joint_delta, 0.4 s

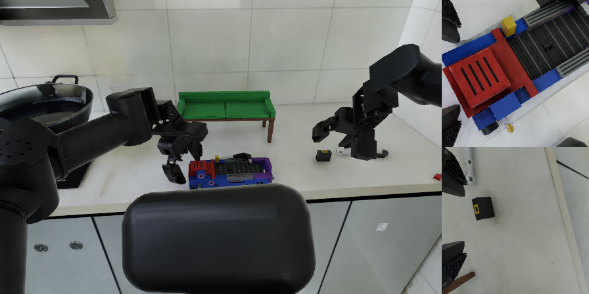R joints -141 -46 147 -72 25 -45 23, 620 -373 99, 53 5 -85, 18 97 16, 62. L joints -100 22 -98 -60 20 3 -72, 610 53 16, 8 -33 -94, -84 49 -25, 79. Camera -67 20 562, 83 -7 -55, -8 -100 0

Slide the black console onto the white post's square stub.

R535556500569663440357501 L500500500500500500500501
